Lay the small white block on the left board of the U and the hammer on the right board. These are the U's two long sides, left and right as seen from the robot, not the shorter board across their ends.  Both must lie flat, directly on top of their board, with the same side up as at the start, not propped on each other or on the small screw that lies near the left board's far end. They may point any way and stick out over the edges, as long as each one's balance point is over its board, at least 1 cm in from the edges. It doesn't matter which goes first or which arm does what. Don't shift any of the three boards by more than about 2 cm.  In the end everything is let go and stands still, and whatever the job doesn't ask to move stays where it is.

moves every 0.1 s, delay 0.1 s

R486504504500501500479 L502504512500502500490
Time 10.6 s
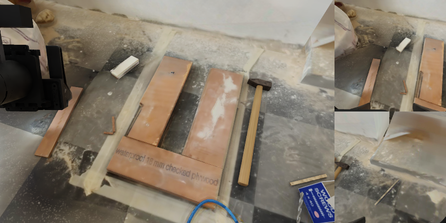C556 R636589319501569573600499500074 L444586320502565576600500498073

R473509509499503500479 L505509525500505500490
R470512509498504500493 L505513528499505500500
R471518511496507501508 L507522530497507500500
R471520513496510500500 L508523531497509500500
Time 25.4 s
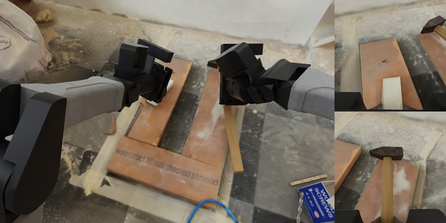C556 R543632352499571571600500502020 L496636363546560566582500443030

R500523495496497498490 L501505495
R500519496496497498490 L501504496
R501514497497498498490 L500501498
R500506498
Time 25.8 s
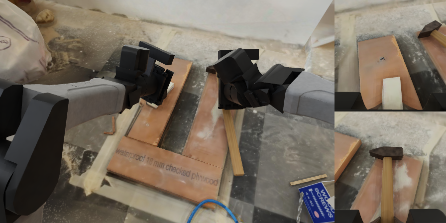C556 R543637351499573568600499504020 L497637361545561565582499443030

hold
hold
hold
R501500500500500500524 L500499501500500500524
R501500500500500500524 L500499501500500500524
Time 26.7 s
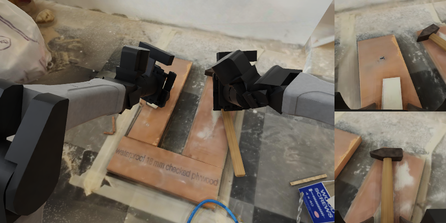C556 R543638351498574568600498505044 L497638361545561565582499443054

hold
R501487494 L497486496
R501474489 L494473491
R501461477 L487459483
R498448467503500502500 L481450477504500499500
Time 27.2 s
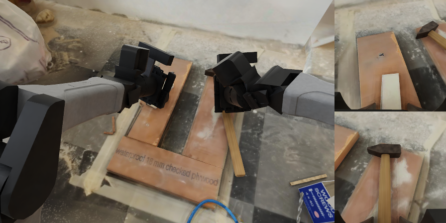C556 R545638349500576566600495505044 L496635359544563563582499443054

R495442460504501504500 L476455469503500500500
R495445456504501505500 L471464465
R497462471503502504500 L477482476
R500479486502503503500 L486494489
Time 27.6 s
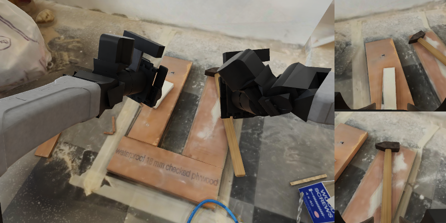C556 R544624336498574567600496508044 L490620349544561566583500445054

R502491497501503502500 L494503495
R504495498501503501500 L496506495
R503493499501503502500 L496505496
R502492500501503502500 L496504496
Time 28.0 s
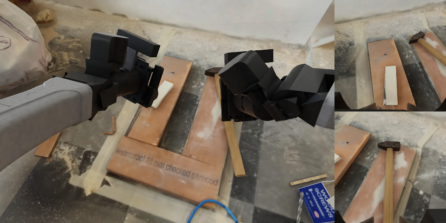C556 R543622333498574567600496507044 L489619348544561566583500445054

R501490500501502502500 L496504497
R500490500 L497502498
R499490501 L498499500
R499493501 L500498500
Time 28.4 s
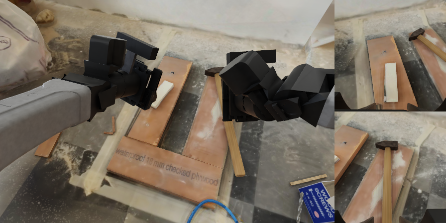C556 R544621333499574567600497505044 L488620347545562565582500443054

R499496501 L500498500
L500498500
L500498500
R498499501
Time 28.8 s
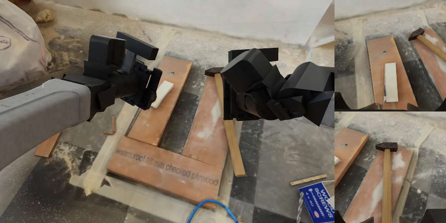C556 R544620333499574568600497505044 L488620347545562565582500443054

R498499501
R498499501
R498499501
hold
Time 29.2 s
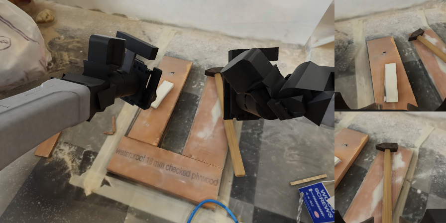C556 R544620333498574568600498505044 L488619347545561565582500443054

hold
R500502500
R500502500
R500502500
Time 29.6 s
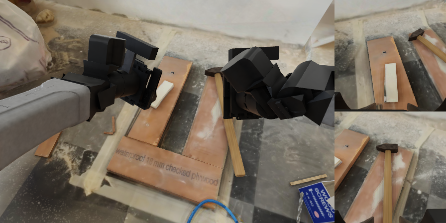C556 R544620333498573568600498505044 L488619347545561565582500443054

R500502500
R500502500
R500502500
R500502500
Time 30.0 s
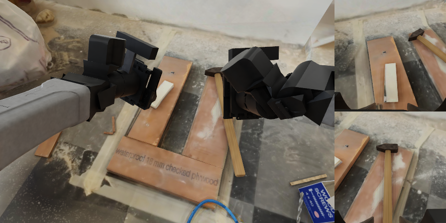C556 R544620333498573568600498505044 L488619347545561565582500443054

hold
R500502500
hold
hold
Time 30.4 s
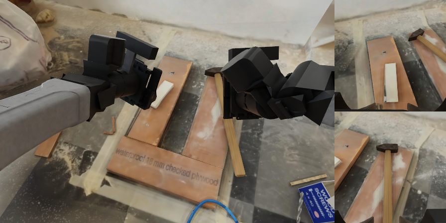C556 R544620333498573568600498505044 L488619347545561565582500443054

hold
hold
hold
hold
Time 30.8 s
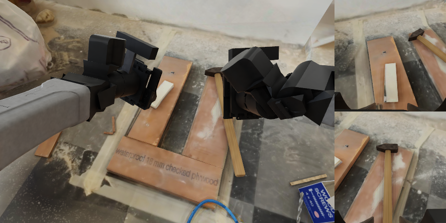C556 R544620333498573568600498505044 L488619347545561565582500443054

done
